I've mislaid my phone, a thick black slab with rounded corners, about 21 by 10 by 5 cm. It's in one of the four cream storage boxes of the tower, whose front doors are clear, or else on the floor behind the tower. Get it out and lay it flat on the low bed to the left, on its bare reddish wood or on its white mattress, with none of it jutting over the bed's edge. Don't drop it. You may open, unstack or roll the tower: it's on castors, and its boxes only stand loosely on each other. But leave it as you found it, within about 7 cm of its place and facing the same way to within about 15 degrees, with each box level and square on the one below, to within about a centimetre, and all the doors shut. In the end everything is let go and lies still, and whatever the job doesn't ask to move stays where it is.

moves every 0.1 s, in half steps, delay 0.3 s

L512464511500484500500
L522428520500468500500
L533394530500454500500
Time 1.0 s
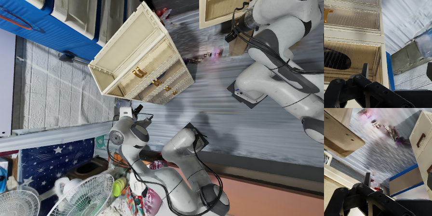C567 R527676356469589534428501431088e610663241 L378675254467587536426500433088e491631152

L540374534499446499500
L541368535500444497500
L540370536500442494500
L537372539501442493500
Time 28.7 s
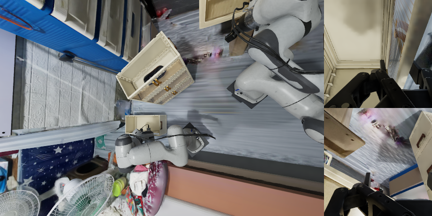C567 R527676356469589534428501431088e610663241 L313796190454589500501500400049e378647187

L503492494
L503492494
L503492494
L501492496
L503494497
L504496498
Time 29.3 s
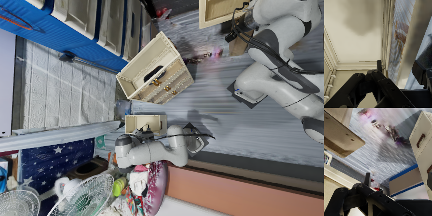C567 R527676356469589534428501431088e610663241 L313796190454589500501500400050e378647187

L506498500
L507500501
L504500501
hold
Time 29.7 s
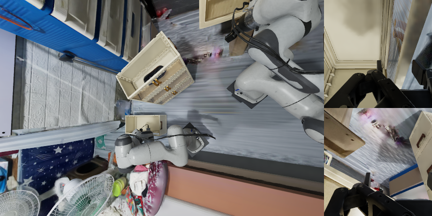C567 R527676356469589534428501431088e610663241 L312795190454589499502500400050e379646187

hold
hold
L500464500499500501520
L500430500500500500520
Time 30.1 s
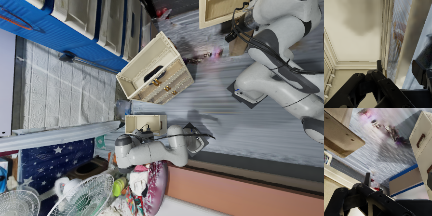C567 R527676356469589534428501431088e610663241 L313795190455589499502500400050e379646187

L502394504498506496518
L506368508498512493509
L514348518497524486500
L521338525495536479500
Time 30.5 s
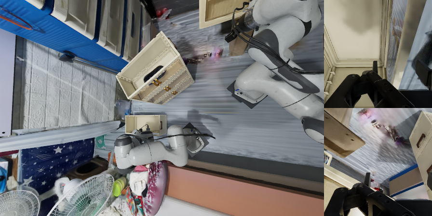C567 R527676356469589534428501431088e610663241 L312790189455589499502500400070e383640187

L525332526493544478500
L528330517492548476500
L527332509489550476500
L527338506486550477500
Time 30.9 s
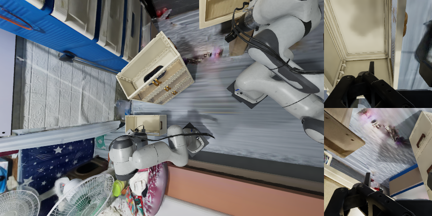C567 R527676356469589534428501431088e610663241 L312772193461592503492500400070e396625189

L523342510486550479500
L517344523489550482500
L511342532491552486500
L510340536492552488500
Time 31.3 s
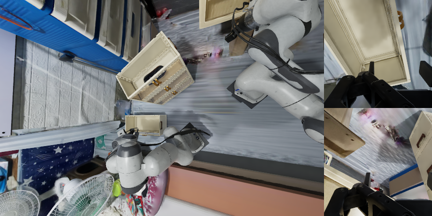C567 R527676356469589534428501431088e610663241 L317746197478597507466499406070e420610191

L509340538494554492500
L509342543494554495500
L511346550494554497516
L512348555496556499516
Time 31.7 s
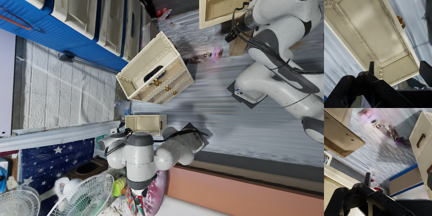C567 R527676356469589534428501431088e610663241 L321727202488599507447500415070e434606201

L514350556496556499514
L512350555497556500500
L514356556497556500500
L514362559497556500500
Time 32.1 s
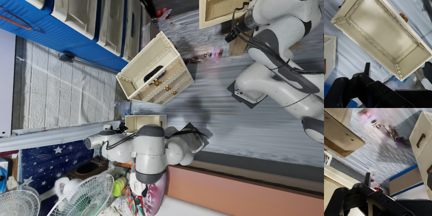C567 R527676356469589534428501431088e610663241 L326705211494600506427500432084e445605210

L517374564497556500500
L516384569497556500500
L518396573497558500500
L519406577497558500500
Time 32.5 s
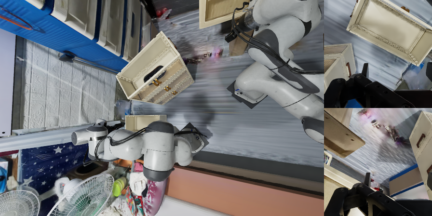C567 R527676356469589534428501431088e610663241 L332685221497600504411500454087e454606213

L516424574499554501500
L513436569499548501500
L507450558499542501500
L507460558499540501500
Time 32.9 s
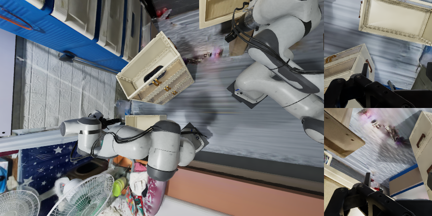C567 R527676356469589534428501431088e610663241 L340670235499600504402500480087e459606214

L507466563499540501500
L507470566499540501500
L508474572497540503500
L508476575497538503500
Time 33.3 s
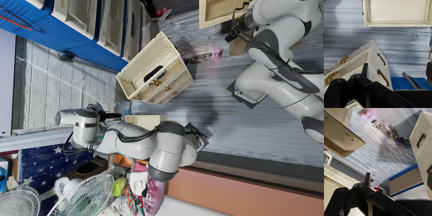C567 R527676356469589534428501431088e610663241 L346664246501600503400500501087e461607213

L508478577497538503500
L495484553499528501500
L494484554500530503500
L494484557500532503500
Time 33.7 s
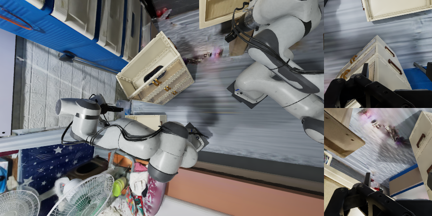C567 R527676356469589534428501431088e610663241 L352661258501600502402500519087e462607213

L498484571500536500500
L491486557500528500500
L492486563500530500500
L492486566500532500500
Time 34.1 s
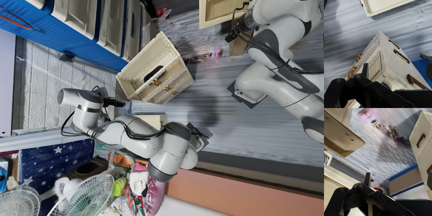C567 R527676356469589534428501431088e610663241 L358660268500600502406500533087e463607213

L496484575499538501500
L486486557499530501500
L487484561499530501500
L489482566499532501500
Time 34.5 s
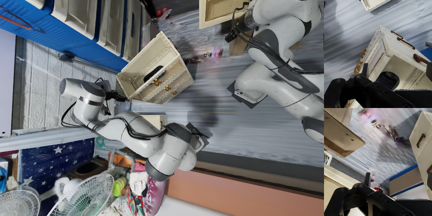C567 R527676356469589534428501431088e610663241 L363659278501600502411500546087e462607213

L494482578501536501500
L484484562501528501500
L486482566501530501500
L486482571501532501500
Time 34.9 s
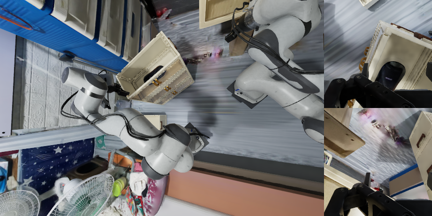C567 R527676356469589534428501431088e610663241 L368658288501600500419500558087e460606212

L493480582500536500500
L485482567500528500500
L485490570503530500500
L485496576503530500500
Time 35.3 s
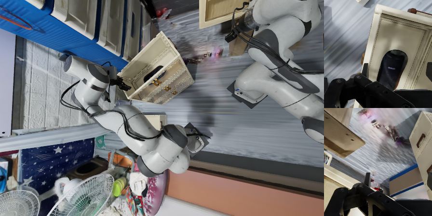C567 R527676356469589534428501431088e610663241 L373657297500600500428500569087e456606213

L484500572503530500500
L485520573503530500500
L483540569504528501500
L474538555504522501500
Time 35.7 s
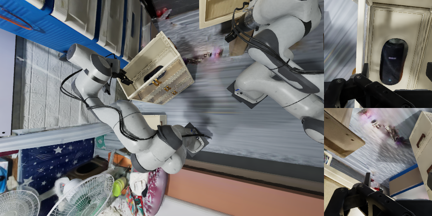C567 R527676356469589534428501431088e610663241 L378657307500600498438502579087e450606213

L468556544506516503500
L462570533506512505500
L462584527506510505500
L463594520505510507500
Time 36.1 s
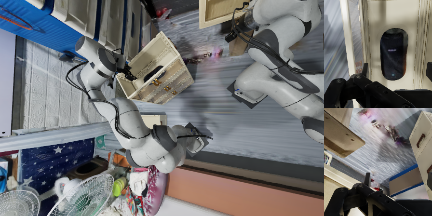C567 R527676356469589534428501431088e610663241 L383662314500600496448504585087e444606214

L464596519505510507500
L464592516505508507500
L464590516505508507500
L462582514503506506500
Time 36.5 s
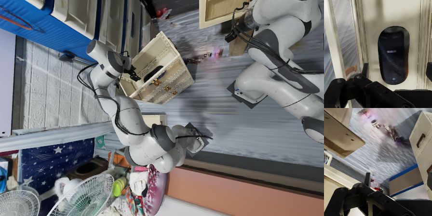C567 R527676356469589534428501431088e610663241 L383675316501600496451504587087e443606215

L463572517504506504500
L463548517506504505500
L463538520507502504500
L463532520506500505500
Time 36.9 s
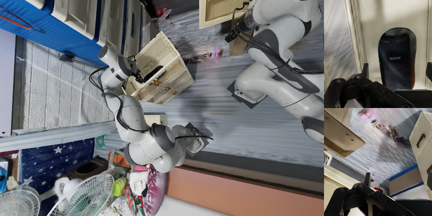C567 R527676356469589534428501431088e610663241 L384688316500600494453505588087e442606215

L464530521506500505500
L464528521506500505500
L466524523507500504500
L466522523507500504500
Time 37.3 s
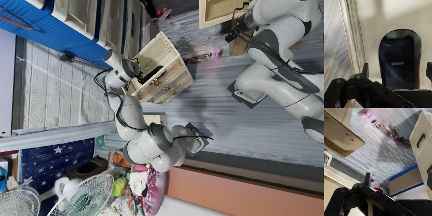C567 R527676356469589534428501431088e610663241 L383695315500600494454505589087e440607215

L466520523507500504500
L466520523507498504500
L466516523507498504500
L466510523507498504500
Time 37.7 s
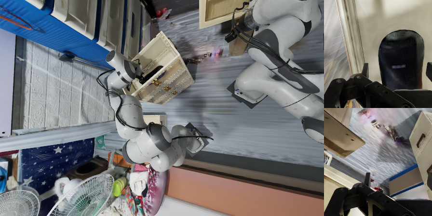C567 R527676356469589534428501431088e610663241 L383699315500600493455506589087e439607216

L466506523507500504500
L466502523506500505500
L466500523507500507500
L467500524507498507500
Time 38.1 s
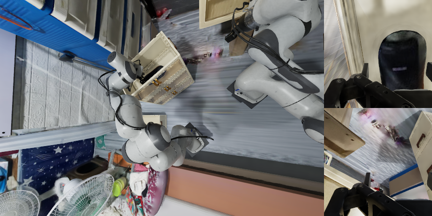C567 R527676356469589534428501431088e610663241 L383701315501600493454506589087e437607216

L474500520506498503500
L482500514
L491498510
L495496509
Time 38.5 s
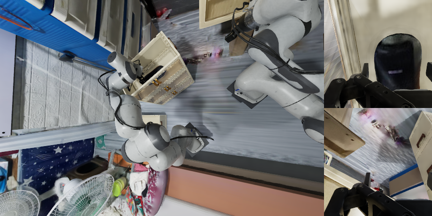C567 R527676356469589534428501431088e610663241 L381701316498600495454504589087e436607216

L500496506
L501496501
L503496497
L503498494
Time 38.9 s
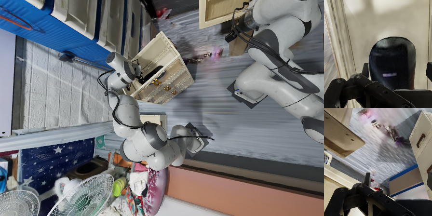C567 R527676356469589534428501431088e610663241 L379702318498600496454502589087e434608216

L501498493
L501498493
L501498493
L501498493
L501498493
L501498493
L501498496
L501498496
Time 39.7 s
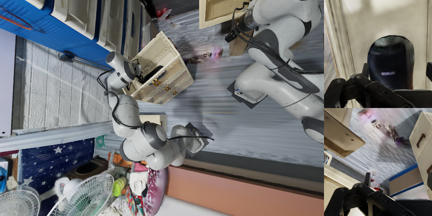C567 R527676356469589534428501431088e610663241 L379701319499600497454502589087e433608216

hold
hold
hold
hold
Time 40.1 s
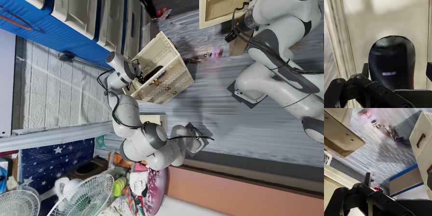C567 R527676356469589534428501431088e610663241 L379701318498600496454503589087e434608216

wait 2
L481518485493500505500
L461534475485500511500
L448550468481500515500
L446560473479500514500
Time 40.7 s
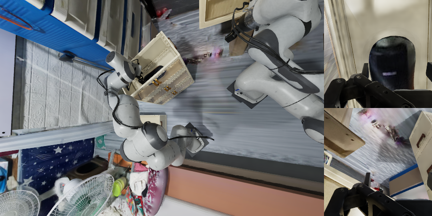C567 R527676356469589534428501431088e610663241 L379701318498600496454503589087e434608216

L463572488485500508500
L474580498489500503500
L489582509
L496582516
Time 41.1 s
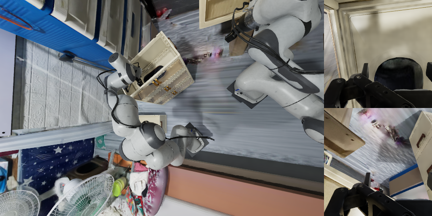C567 R527676356469589534428501431088e610663241 L371706311490599486453507588087e431609217

L504562525
L508544529
L514526532
L514518532
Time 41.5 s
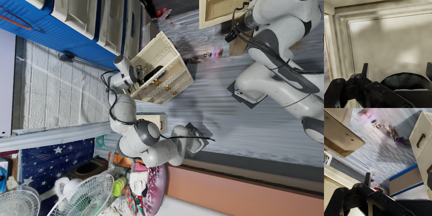C567 R527676356469589534428501431088e610663241 L369716309489598481452512587087e425611218

L517514532
L517512532
L520512532
L523512532
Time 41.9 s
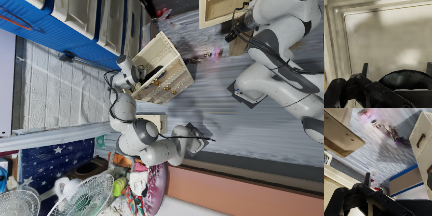C567 R527676356469589534428501431088e610663241 L372719311490598481452512587087e423612219

L526512531
L527512530
L525512529503502500484
L524512527503502500484
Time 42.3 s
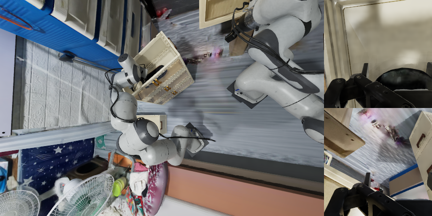C567 R527676356469589534428501431088e610663241 L374719312489598481452511587087e423612220

L521512525503502500486
L518512522503502500495
L514492521
L509472519
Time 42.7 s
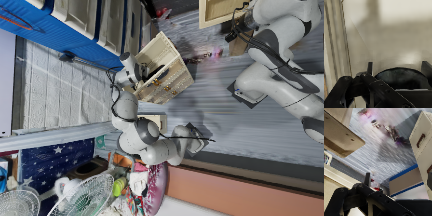C567 R527676356469589534428501431088e610663241 L377719314488598481453511587073e424612221

L507454520
L506436517
L508446515
L509464511
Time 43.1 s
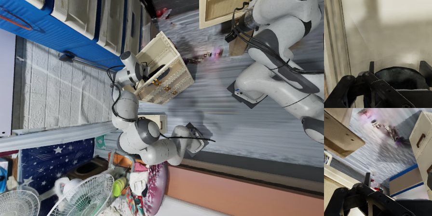C567 R527676356469589534428501431088e610663241 L378718315488598482453510587070e425612221

L510484509501504496500
L510496509501504493500
L510500509501504493500
L510500509501504493500
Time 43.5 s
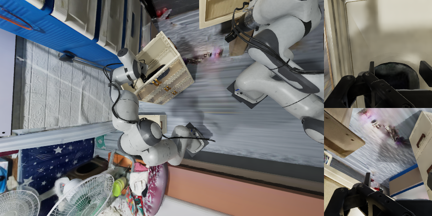C567 R527676356469589534428501431088e610663241 L377711316486597482451509587070e427611220

L508500510503504494500
L503500508
L502500507
L500500506
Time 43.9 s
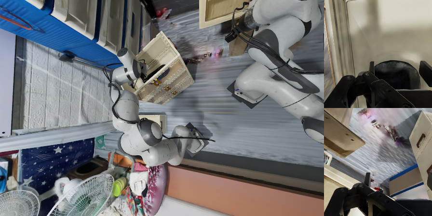C567 R527676356469589534428501431088e610663241 L378711316487598482452510587070e427610220

L499502504
L499504501
L499504501
hold
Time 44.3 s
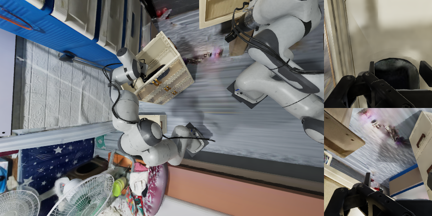C567 R527676356469589534428501431088e610663241 L379710317488598483453510588070e427610220

hold
hold
hold
hold
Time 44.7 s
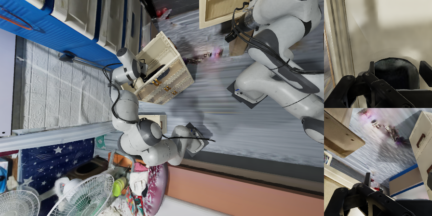C567 R527676356469589534428501431088e610663241 L379711317489598483453510588070e427611220

hold
L503486503501500499516
L507472504504500498516
L516460509510500492514
L523454510515502489505
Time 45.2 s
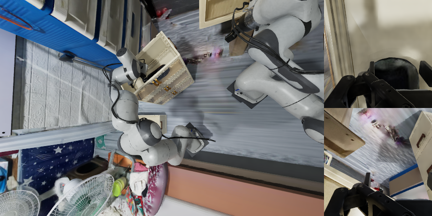C567 R527676356469589534428501431088e610663241 L379711317489598483453510588071e427611220

L526448507518502489500
L527446506519502491500
L518460501514500497500
L508476494509500502500
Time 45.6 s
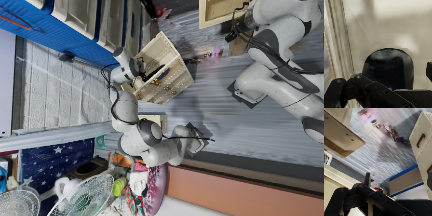C567 R527676356469589534428501431088e610663241 L382707320495599489454508588086e428610219

L502492489503500506500
L499502489
L499506489
L498506490
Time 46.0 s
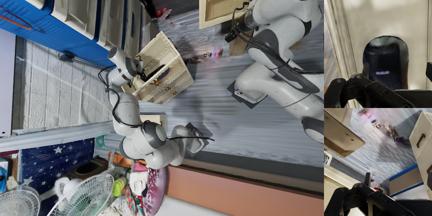C567 R527676356469589534428501431088e610663241 L385700322500600496455504589086e433608218

L498504490
L498500490
L498496493
L498496496
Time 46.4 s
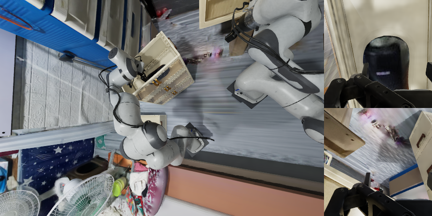C567 R527676356469589534428501431088e610663241 L385701322499600496455503589086e434608217

hold
hold
hold
hold
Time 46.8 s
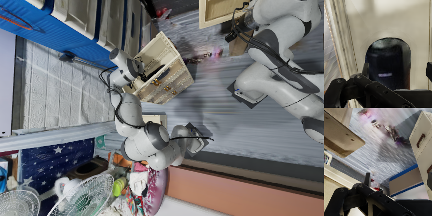C567 R527676356469589534428501431088e610663241 L385701321497600496454502589086e436608217

hold
L502502504
L502502504
L503502506
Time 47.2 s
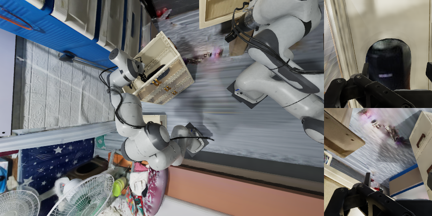C567 R527676356469589534428501431088e610663241 L384700320497600496454502589086e436608217

L502502504
L502502504
L502502504
L502502504
L502502504
L502500504
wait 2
L499496501
L499496501
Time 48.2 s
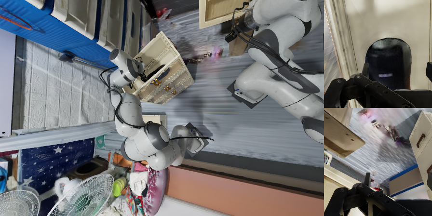C567 R527676356469589534428501431088e610663241 L385701321498600496455503589086e436608217

hold
hold
hold
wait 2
L484520482492500500500
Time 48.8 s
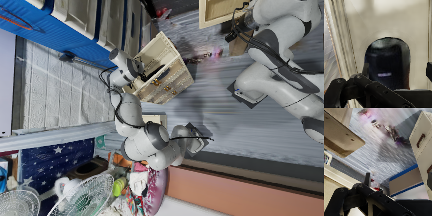C567 R527676356469589534428501431088e610663241 L384701321498600496455502589086e435608217

L467538468483500501500
L457556458477500501500
L456568460475498501500
L469552475482498499500
L482550487487498499500
L490544493493498502500
L491540495493498505500
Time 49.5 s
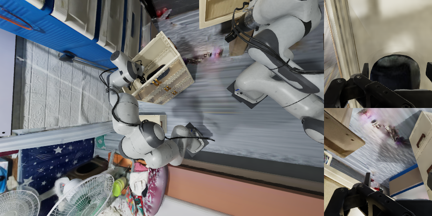C567 R527676356469589534428501431088e610663241 L379708315497599487455510589086e430609218

L493536496495498506500
L496532499497498506500
L496528502499498507500
L494526500500498506500
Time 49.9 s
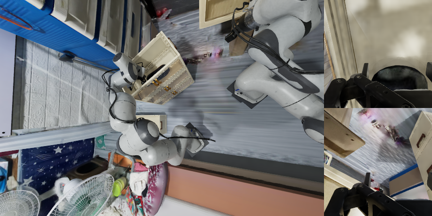C567 R527676356469589534428501431088e610663241 L378716314499599483456515588086e424612220

L496524499499498507500
L500520500499498507500
L506516503499498507500
L506510503500498506500
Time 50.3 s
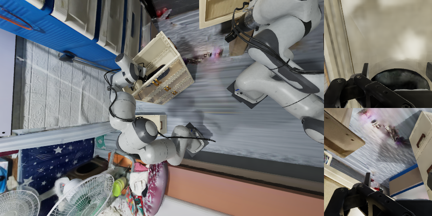C567 R527676356469589534428501431088e610663241 L378719314500598483456515588086e422613221

L501506501500498506500
L497504497500498506500
L494504497499498507500
L494504497499498507500
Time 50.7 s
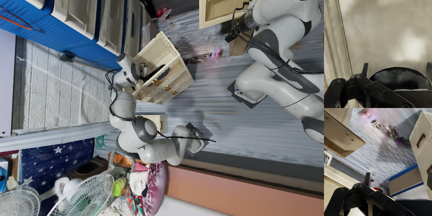C567 R527676356469589534428501431088e610663241 L379721315500598482455516588086e421613222

L494504497500498506500
L497504497
L498502496
L498502496
